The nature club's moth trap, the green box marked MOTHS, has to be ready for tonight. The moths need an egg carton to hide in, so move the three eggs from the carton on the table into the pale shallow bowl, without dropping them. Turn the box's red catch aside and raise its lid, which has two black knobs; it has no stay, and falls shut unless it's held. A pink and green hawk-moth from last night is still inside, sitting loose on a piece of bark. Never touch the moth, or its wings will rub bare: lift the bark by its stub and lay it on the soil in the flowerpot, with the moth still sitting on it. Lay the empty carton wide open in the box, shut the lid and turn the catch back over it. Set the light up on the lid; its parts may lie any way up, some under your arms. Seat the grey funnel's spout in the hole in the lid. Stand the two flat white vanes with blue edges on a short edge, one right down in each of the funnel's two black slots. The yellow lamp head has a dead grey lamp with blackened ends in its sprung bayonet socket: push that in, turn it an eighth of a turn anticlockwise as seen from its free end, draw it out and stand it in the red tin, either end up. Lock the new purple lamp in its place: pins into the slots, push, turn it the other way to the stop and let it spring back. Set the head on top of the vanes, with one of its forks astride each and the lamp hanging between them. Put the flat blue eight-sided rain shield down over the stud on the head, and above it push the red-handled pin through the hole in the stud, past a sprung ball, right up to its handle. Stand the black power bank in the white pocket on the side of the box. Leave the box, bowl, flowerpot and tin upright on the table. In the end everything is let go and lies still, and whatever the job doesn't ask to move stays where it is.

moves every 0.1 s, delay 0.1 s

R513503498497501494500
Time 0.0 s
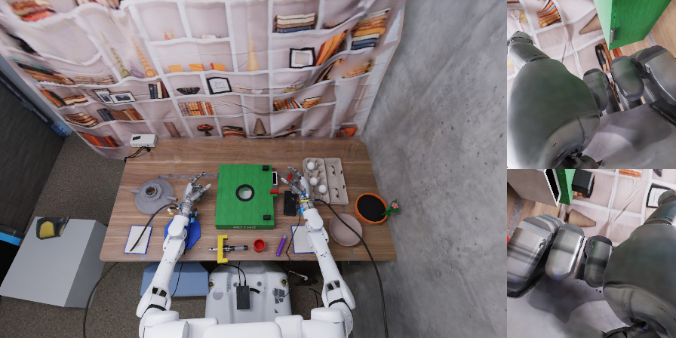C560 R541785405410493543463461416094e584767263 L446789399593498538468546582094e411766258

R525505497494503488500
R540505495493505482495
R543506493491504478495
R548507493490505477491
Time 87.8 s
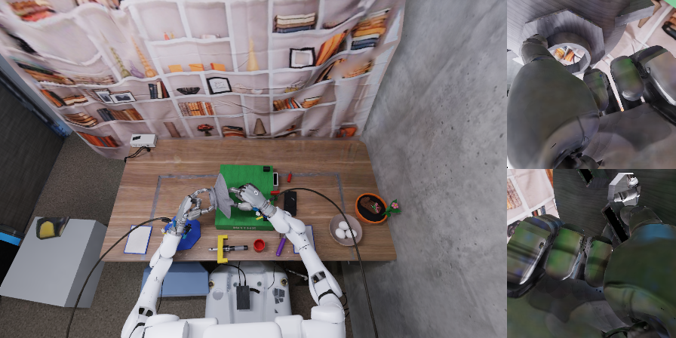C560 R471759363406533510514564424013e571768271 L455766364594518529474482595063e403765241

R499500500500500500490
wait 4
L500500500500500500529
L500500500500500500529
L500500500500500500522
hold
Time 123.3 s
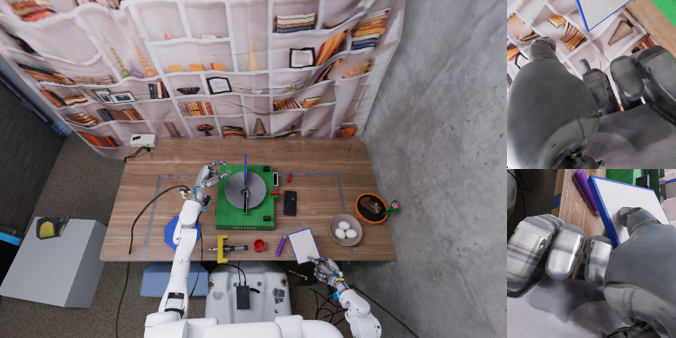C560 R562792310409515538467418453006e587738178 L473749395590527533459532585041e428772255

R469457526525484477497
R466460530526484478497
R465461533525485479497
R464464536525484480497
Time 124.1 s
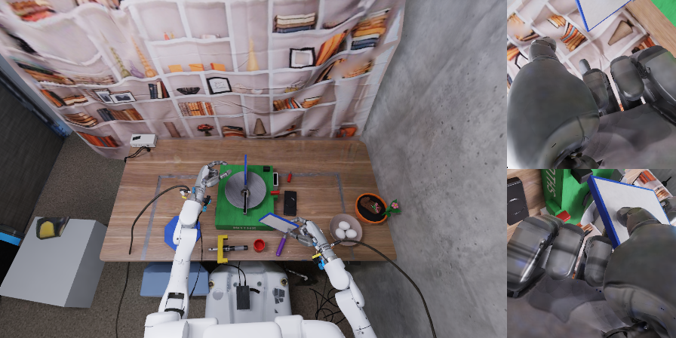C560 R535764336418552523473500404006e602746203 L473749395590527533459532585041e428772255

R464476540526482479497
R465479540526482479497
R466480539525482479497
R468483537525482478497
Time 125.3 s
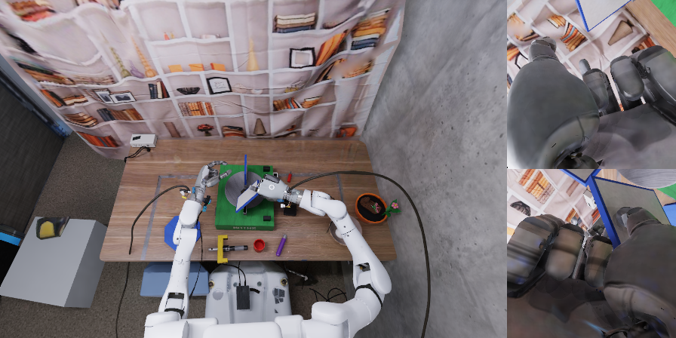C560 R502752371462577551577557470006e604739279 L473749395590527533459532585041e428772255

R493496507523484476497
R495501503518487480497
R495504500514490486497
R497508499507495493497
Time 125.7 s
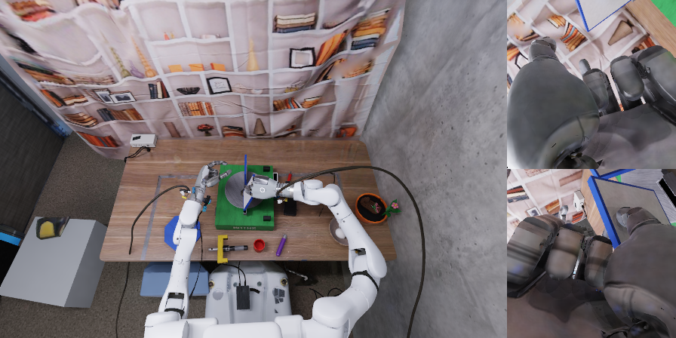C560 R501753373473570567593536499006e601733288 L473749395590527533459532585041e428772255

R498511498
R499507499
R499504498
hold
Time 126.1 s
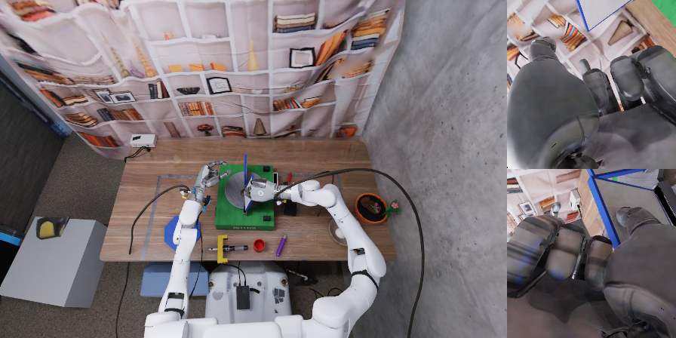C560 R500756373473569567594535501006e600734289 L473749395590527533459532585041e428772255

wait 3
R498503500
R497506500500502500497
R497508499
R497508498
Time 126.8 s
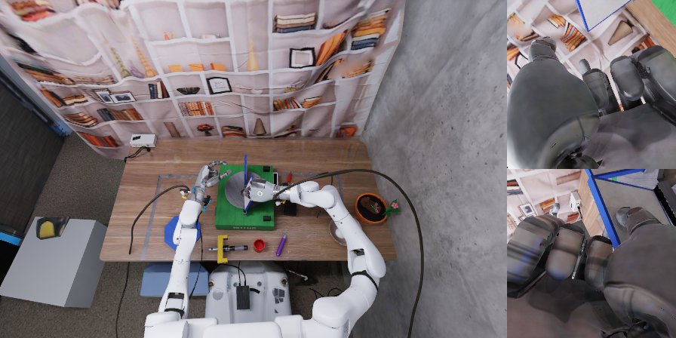C560 R499758372474569567594535500006e600735288 L473749395590527533459532585041e428772255

R501505500
R503503500
R505502501
R506502502
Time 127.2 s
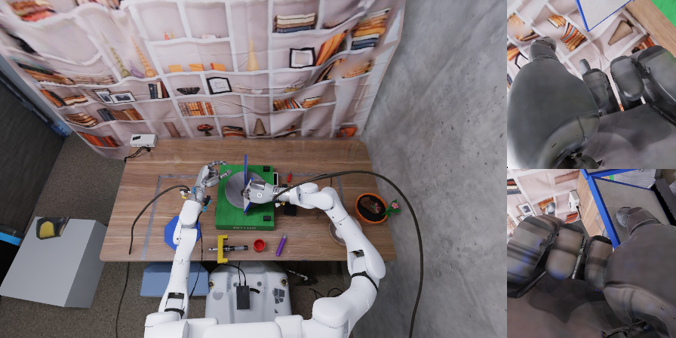C560 R500759372474569567594535500006e600735288 L473749395590527533459532585041e428772255

R502501502500501498497
R498501502500501495497
R494500502500500494497
R494500502501500494497
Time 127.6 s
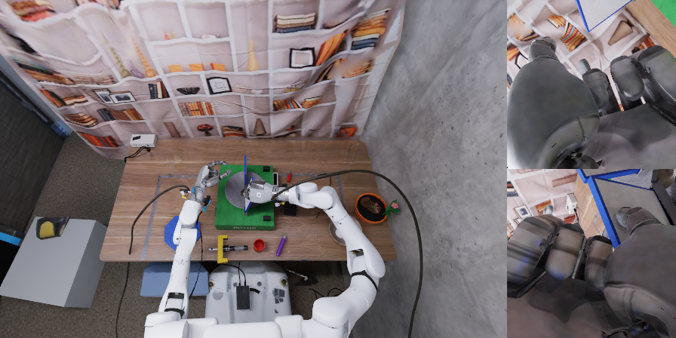C560 R499760373478571567595530499006e599735289 L473749395590527533459532585041e428772255

R494500503501500494497
R493500502500500494497
R493500502500500494497
R493499503501500494497
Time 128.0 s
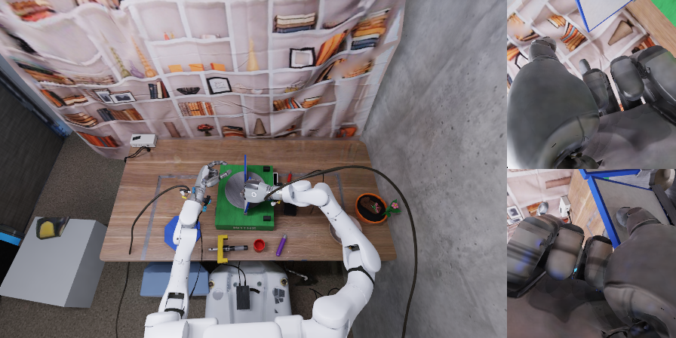C560 R497760373484572568597522499006e596733293 L473749395590527533459532585041e428772255

R492499502501500494497
R492499502500500494497e494488513
R494501501501500494497e497489509
R495502500503500495497
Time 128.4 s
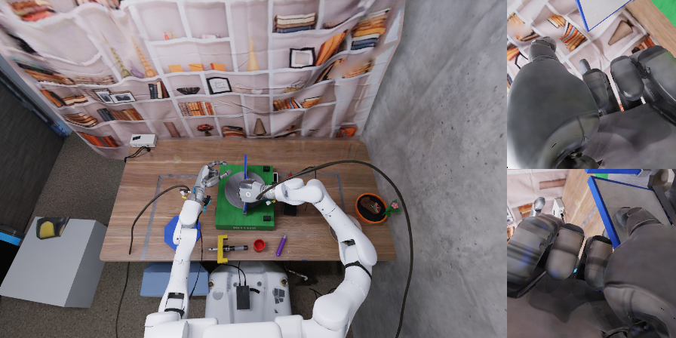C560 R494760373490572569599515499006e594731297 L473749395590527533459532585041e428772255

R496503497505500496497
R496503496506500497497
R497504495506500497497
R498505495505500497497
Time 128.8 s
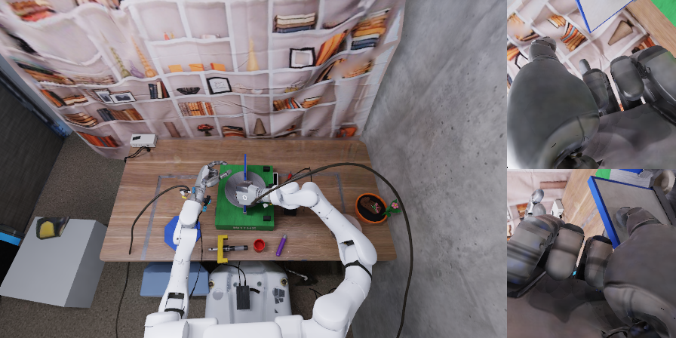C560 R492761372493567574599510500006e594731297 L473749395590527533459532585041e428772255

R499506495504500498497
R499507495503500498497
R500509497
R501510499
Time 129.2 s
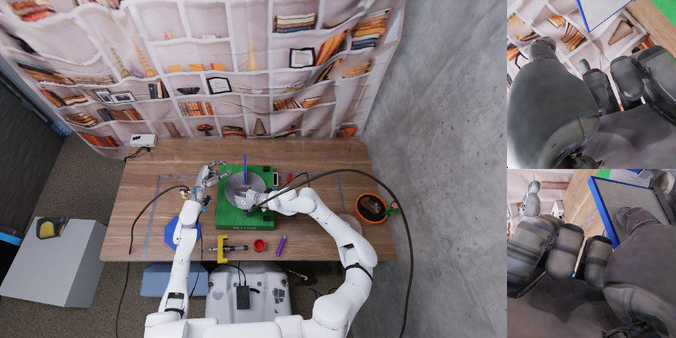C560 R491764370494564577600508501006e594734295 L473749395590527533459532585041e428772255

R501510499
R501509499
R501505500
R501503500
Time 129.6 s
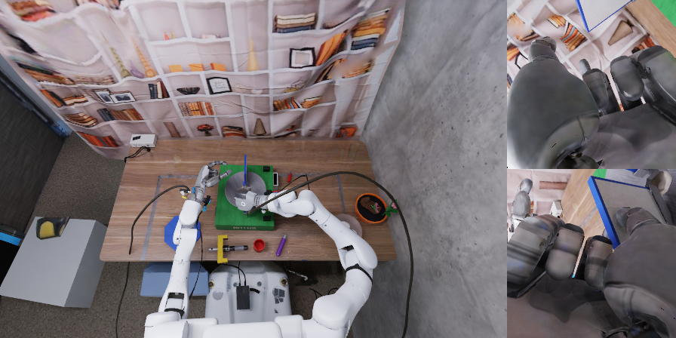C560 R491766370494564577600508501006e595735294 L473749395590527533459532585041e428772255

R501503500
R501502500
R501502500
R501503500
R501503500
R501502500
R501502500
R501503500
R501503500
R501502500
R501502500
R501503500
R501503500
R501502500500501500533
R501502500500501500533
R502503500500500499519
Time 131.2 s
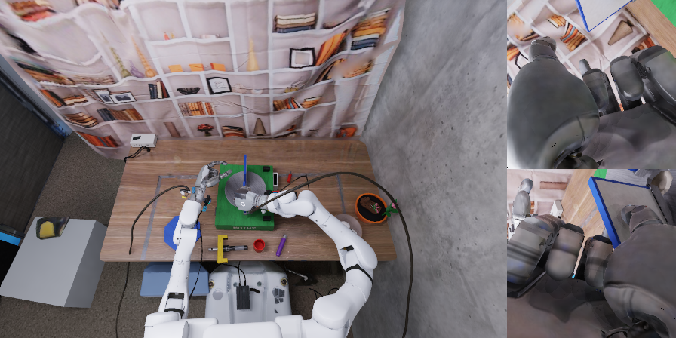C560 R491766370494564577600508500031e595735294 L473749395590527533459532585041e428772255

R502501501
R502501501
hold
R501501500
R502501500
R502501501
R501501501
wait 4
R501491498
R501481496
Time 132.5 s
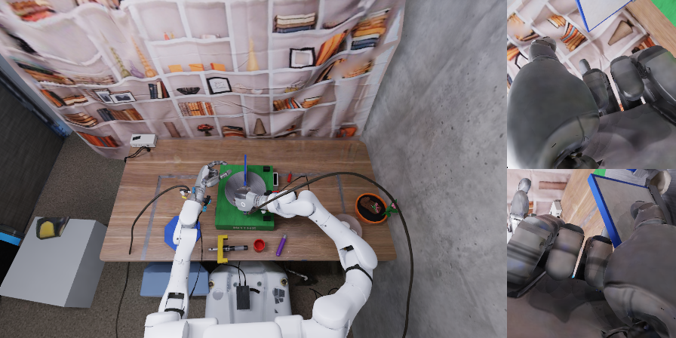C560 R491766369495564577600507500033e595734294 L473749395590527533459532585041e428772255

R500468492498502502500
R499462490496504503500
R493468482490508507500
R487475474485512512500
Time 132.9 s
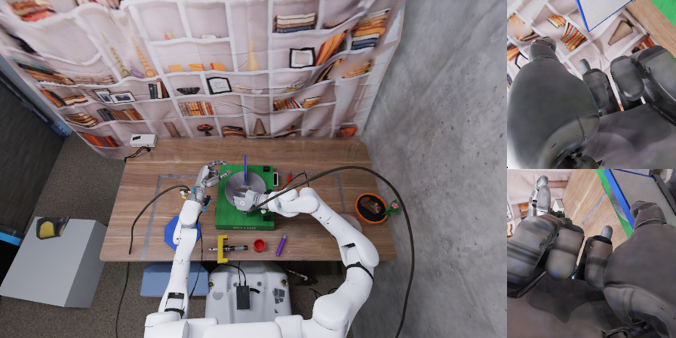C560 R490753363495571570599513493033e595732295 L473749395590527533459532585041e428772255

R481493469484515513500
R478507466484516513500
R473521461484516514500
R471528461485517515500
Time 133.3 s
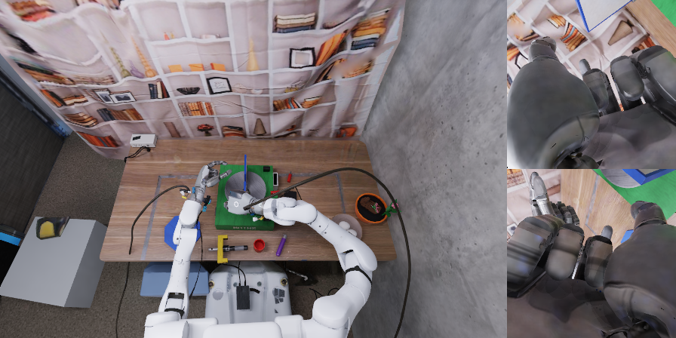C560 R482753351495585553590527466033e593741289 L473749395590527533459532585041e428772255

R471536461485518514500
R471541461484518514500
R471546461484518514500
R472549463484518513500
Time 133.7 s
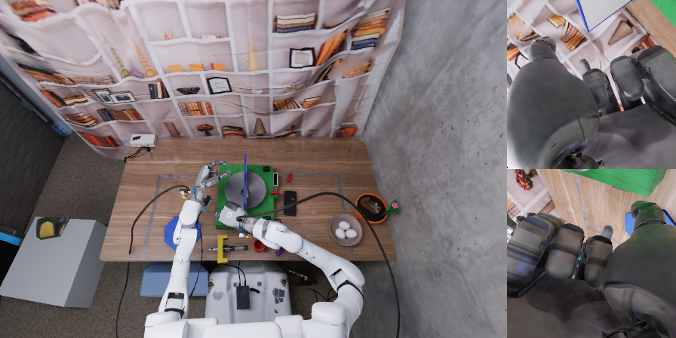C560 R472767339491592539570534437033e586759274 L473749395590527533459532585041e428772255

R473552464483518512500
R474553467483519512500
R476556471483519511500
R478558473483520510500
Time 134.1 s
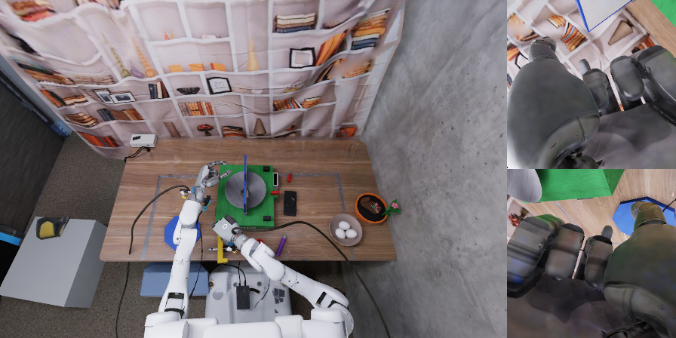C560 R462786329484596523543528414034e573773254 L473749395590527533459532585041e428772255

R481558477483520510500
R482559479482520510500
R488552485485518507500
R490543487488514506500
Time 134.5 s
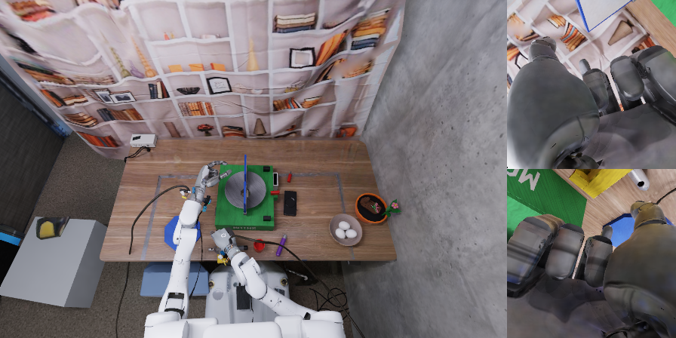C560 R456807323475597507514511402034e559778238 L473749395590527533459532585041e428772255

R495525492493508503500
R500511495497502500500
hold
hold
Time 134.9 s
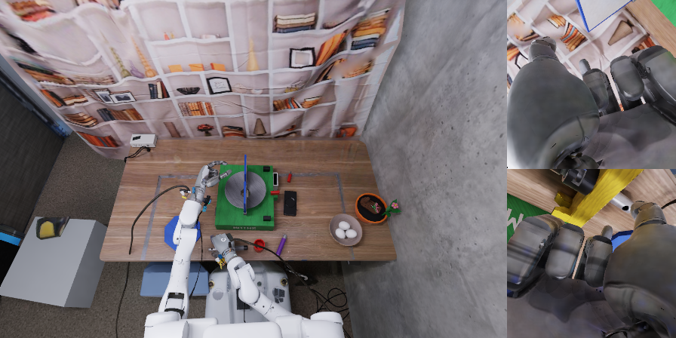C560 R454813321473596503507505400034e554778232 L473749395590527533459532585041e428772255

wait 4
R500509500
R499518500
R500520500
R501516500
R501513501
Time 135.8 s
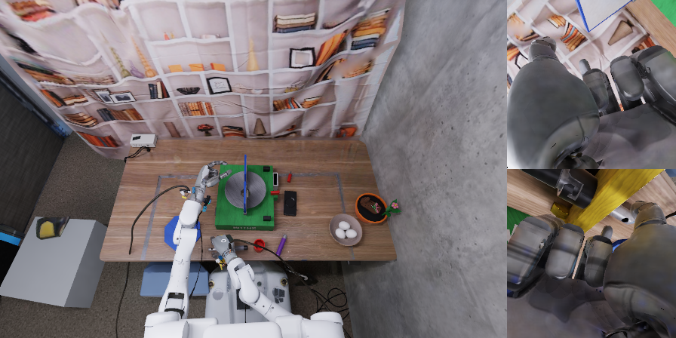C560 R454819321473596503507505400034e554778232 L473749395590527533459532585041e428772255

R501513500
R501508500
R501504500
R500501500500501500465
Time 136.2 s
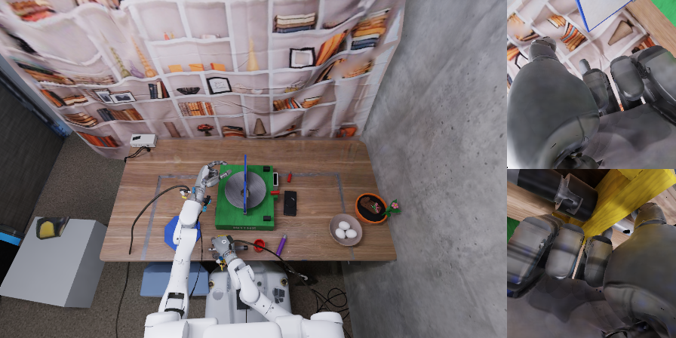C560 R454822321473596503507505400034e555778232 L473749395590527533459532585041e428772255

R500501500500501500465
R500500500500500500489
R500500500500500500489
R500500500500500500489
R500495500
R500491500
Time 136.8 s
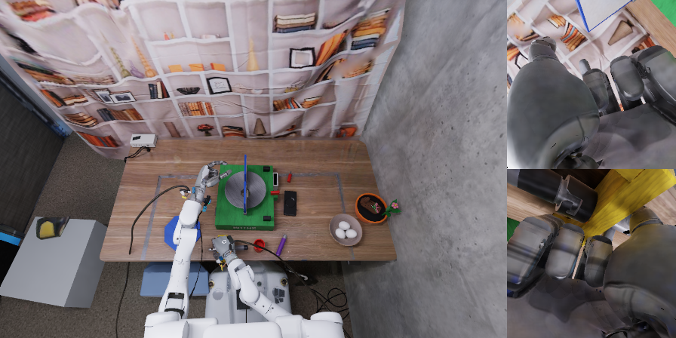C560 R454822321473596502507504400014e554778232 L473749395590527533459532585041e428772255

R499476501
R498465501
R496472503
R497487503
